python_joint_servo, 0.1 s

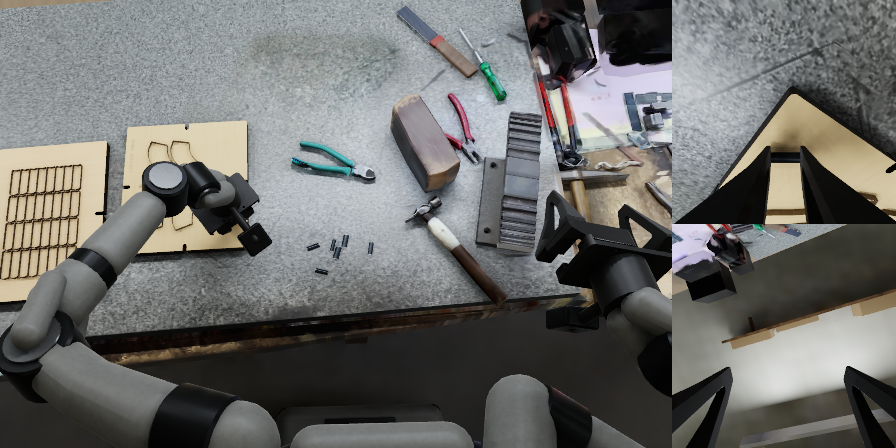R joints 32 73 126 -138 20 -48 -80, 277 -241 428, 93 1 -36, 9 96 28, 89. L joints -59 59 -64 -96 -23 -24 -71, 433 229 35, -2 0 -100, -61 79 1, 22. Camera 8 39 1068, 37 1 -93, -2 -100 -2
right.servo_j([0.563, 1.269, 2.205, -2.411, 0.352, -0.838, -1.398])
right.gripper.move(0.089)
left.servo_j([-1.036, 1.032, -1.121, -1.673, -0.399, -0.425, -1.231])
left.gripper.move(0.022)

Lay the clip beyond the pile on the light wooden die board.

left.servo_j([-1.029, 1.029, -1.116, -1.659, -0.419, -0.440, -1.220])
left.gripper.move(0.000)
